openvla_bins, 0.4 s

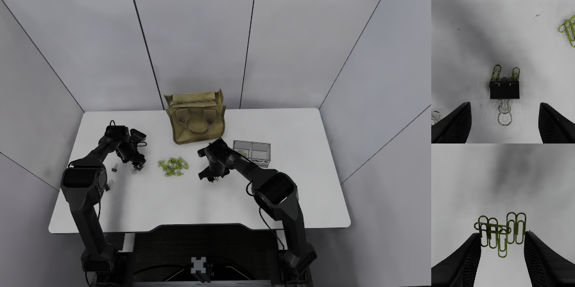R 4 134 1023, 0 51 86, 92 -34 20, 38. L -343 77 1081, 0 52 86, 87 42 -25, 57. Camera 1030, 0 -51 -86

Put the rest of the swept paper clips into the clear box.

164 81 139 136 114 111 92 128 128 128 128 128 128 146
